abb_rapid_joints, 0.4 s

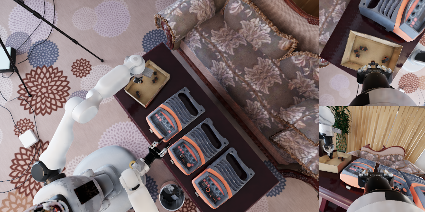R joints 22 53 -60 123 98 -18 72, 573 5 164, 92 22 -33, 30 -93 22, 39. L joints 129 69 -38 -37 -80 22 75, 642 408 63, 0 0 -100, -82 -58 0, 20. Camera 500 -24 1447, 11 16 -98, 84 -55 0
T_ROB_R: MoveAbsJ [21.9,53.4,-60.3,122.7,98.1,-17.8,71.8], vmax, fine, tool0;
T_ROB_R: g_MoveTo 39.1;
T_ROB_L: MoveAbsJ [129.3,69.3,-37.9,-37.2,-79.8,22.2,74.8], vmax, fine, tool0;
T_ROB_L: g_MoveTo 20.0;

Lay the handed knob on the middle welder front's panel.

T_ROB_R: MoveAbsJ [18.7,62.3,-67.9,118.6,74.2,-18.7,66.7], vmax, fine, tool0;
T_ROB_R: g_MoveTo 39.9;
T_ROB_L: MoveAbsJ [114.8,67.6,-41.3,-57.1,-85.7,23.6,65.3], vmax, fine, tool0;
T_ROB_L: g_MoveTo 9.3;
